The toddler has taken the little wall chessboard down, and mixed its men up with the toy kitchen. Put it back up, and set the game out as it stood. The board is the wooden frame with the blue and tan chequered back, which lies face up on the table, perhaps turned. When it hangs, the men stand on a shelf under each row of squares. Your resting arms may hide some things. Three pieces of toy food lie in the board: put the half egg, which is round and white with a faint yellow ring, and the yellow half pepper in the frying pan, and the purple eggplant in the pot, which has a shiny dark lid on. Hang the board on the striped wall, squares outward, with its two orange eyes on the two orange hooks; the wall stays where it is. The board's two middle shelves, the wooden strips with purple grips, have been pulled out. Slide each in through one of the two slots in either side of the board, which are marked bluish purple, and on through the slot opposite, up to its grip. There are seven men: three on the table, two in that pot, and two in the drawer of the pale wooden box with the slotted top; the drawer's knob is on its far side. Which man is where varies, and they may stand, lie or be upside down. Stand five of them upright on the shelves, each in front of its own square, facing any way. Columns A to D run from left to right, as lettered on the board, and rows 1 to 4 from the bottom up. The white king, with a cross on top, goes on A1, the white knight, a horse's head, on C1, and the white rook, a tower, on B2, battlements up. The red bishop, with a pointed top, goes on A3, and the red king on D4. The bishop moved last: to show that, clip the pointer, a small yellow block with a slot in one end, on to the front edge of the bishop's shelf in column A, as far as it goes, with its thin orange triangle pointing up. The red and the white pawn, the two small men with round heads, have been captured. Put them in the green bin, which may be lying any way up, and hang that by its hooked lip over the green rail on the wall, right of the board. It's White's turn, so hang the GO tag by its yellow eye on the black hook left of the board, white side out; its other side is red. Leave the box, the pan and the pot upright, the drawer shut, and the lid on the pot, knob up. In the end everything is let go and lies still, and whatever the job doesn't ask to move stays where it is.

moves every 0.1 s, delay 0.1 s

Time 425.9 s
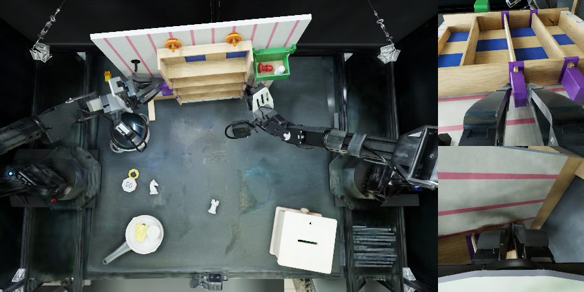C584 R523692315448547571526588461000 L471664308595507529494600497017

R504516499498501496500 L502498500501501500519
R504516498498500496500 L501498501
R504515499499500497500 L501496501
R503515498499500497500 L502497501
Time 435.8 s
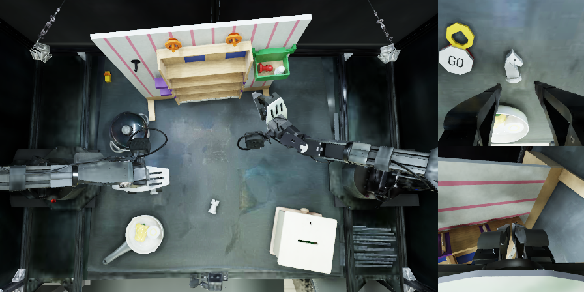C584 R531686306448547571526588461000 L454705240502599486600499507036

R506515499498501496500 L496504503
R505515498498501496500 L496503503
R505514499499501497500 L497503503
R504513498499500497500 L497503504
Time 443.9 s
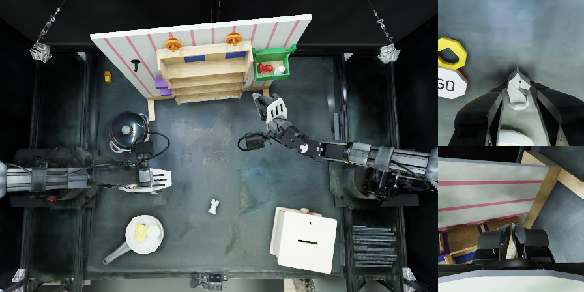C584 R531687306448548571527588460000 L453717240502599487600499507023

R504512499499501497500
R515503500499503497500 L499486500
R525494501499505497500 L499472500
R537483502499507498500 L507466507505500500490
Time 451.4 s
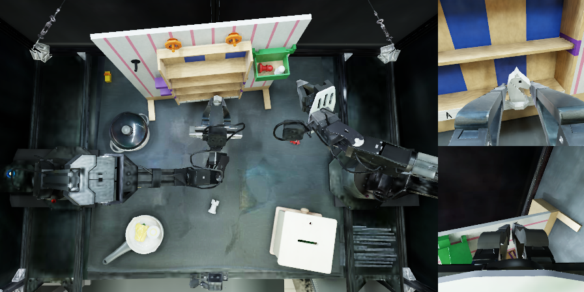C584 R557667308463549579519587455000 L504689307505500600600500495023

R501509501 L500497501
R501509501 L500496500
R500508501 L500496500
R501508501 L500496500
R501509501 L499497500
R500508501 L500498499
R501509501
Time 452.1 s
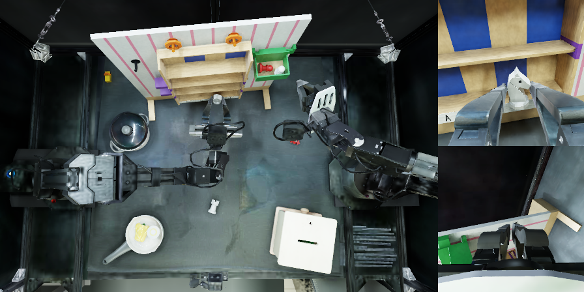C584 R557667308463549579519587455000 L504688307505500600600500495023

R500508501
R500508501
R500508501
R500508501
R500508501
R501509501
R500508501
R501508501
R501508501 L500502503499500500490
R501506501 L499504505
R501506501 L499504508
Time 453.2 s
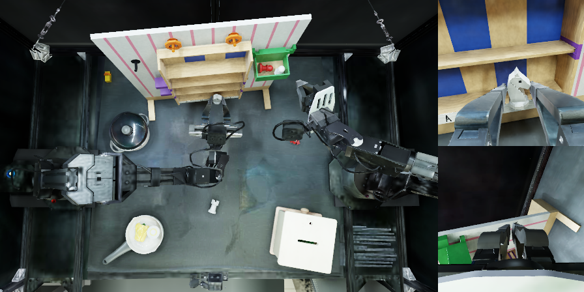C584 R557667308463549579520587455000 L504689307506501600600500494023

R501506500 L498503510
R501506501 L499502511
R501506501 L499502510
R501506501 L499502508
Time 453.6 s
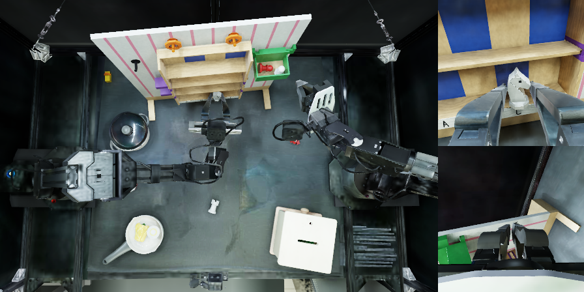C584 R557667308463549579520587455000 L503689310505501600600500495023

R501505501 L499502508
R501505501 L499501508
R501504500 L498502509
R501504500 L499502507
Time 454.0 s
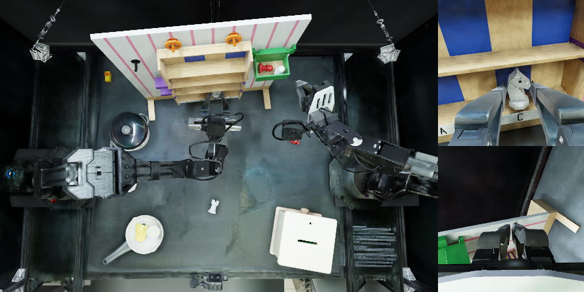C584 R557668308463549579520587455000 L503689313505501600600500495023

R500504500 L499502504
R501504500
R501504500
R501504500
R501504500
R501504500
R501504500
R501503500
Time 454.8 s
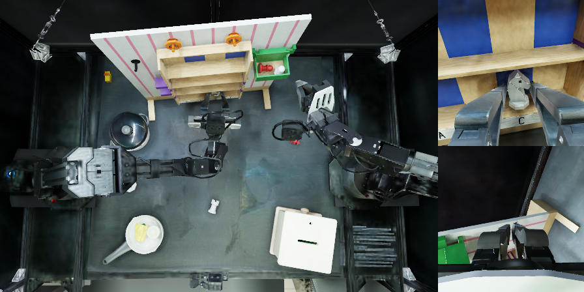C584 R557668308464550579520587455000 L503689313505501600600500495023

R500503500
R500502500
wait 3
L501503499
L501505499
L500505500500500500518
L500504499500500500518
L500503500500500501516
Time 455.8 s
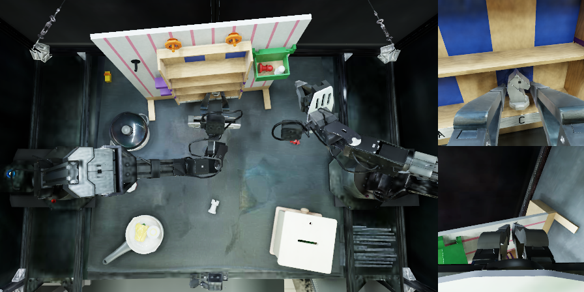C584 R557669309464550579521587455000 L503690314505501600600499495038

L500503499
L500503499
L500503500
L500503500
L500503500
L500502500
L500502500
L500503500
L500502500
L500502500
L500502500
hold
L499502500
hold
L500502500
L500503500
hold
L500502500
L501501492
L501501484
L503499470
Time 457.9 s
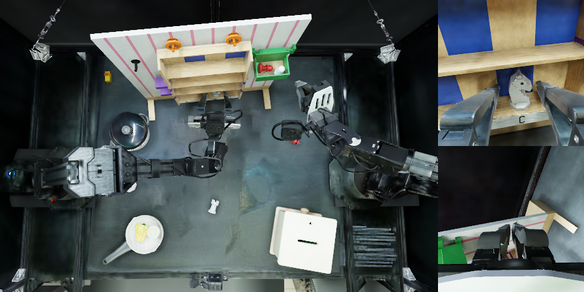C584 R557669308464550579521586454000 L502690313504501600600499496041

L505497458
L506500453494502502500
L505501453488503502500
L503502459482503503500
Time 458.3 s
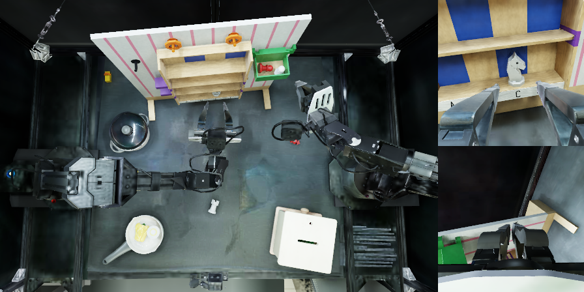C584 R557669308464550579521586454000 L503692300505507600600502495041

L502500463479503503500
L501502464477503503500
L501503464477503503500
L502503462477504503496
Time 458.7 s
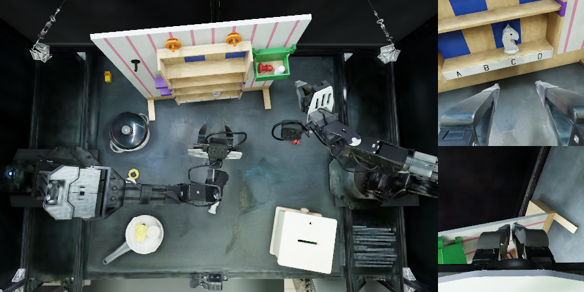C584 R557669308464550579521586454000 L503694288506533594599506492041

L503502462477504502500
L504502462476504502500
L504502461476504502500
L504501461477504502500
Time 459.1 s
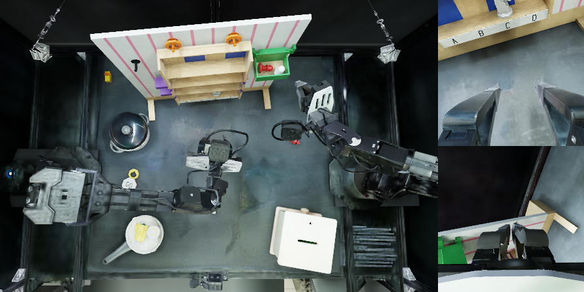C584 R557669308464550579521586454000 L502697277506558581599508487037

L504501461477504502500
L504501460477504502500
L504501460476504502500
L504500461476504502500
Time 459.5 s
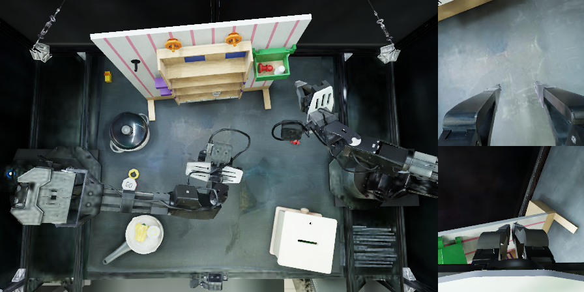C584 R557669308464550579521586454000 L502700265505578562598509482037

L504500461476504502500
L504500463477503502500
L504499465477502502500
L503499465476502502500
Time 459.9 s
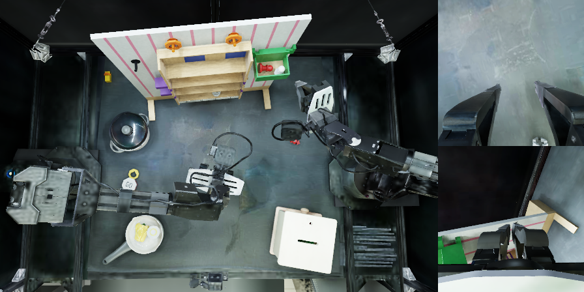C584 R557669308464550579521586454000 L502702253502592538597508476037

L503501465476502502500
L503501465476502502500
L504501466478503502500
L504501476485502501500
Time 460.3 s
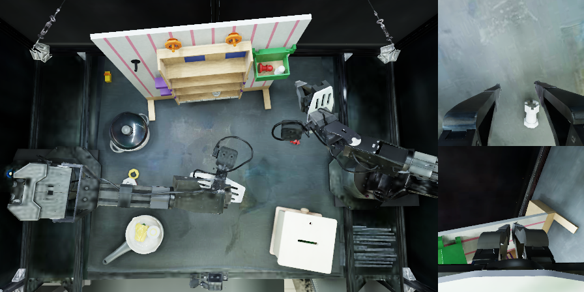C584 R557669308464550579521586454000 L502703241499599511596504472037

L504502479487501501500
L503502481487501502500
L503502481487502502500
L504502484489501501500
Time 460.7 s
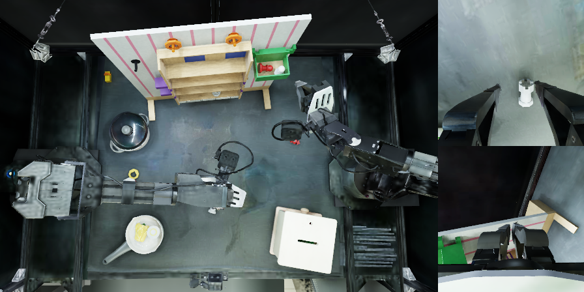C584 R557669308464550579521586454000 L501704235496600496595503470037

L504501489493501500500
L504500490494501500500
L504500490494501500500
L504500490494501500500
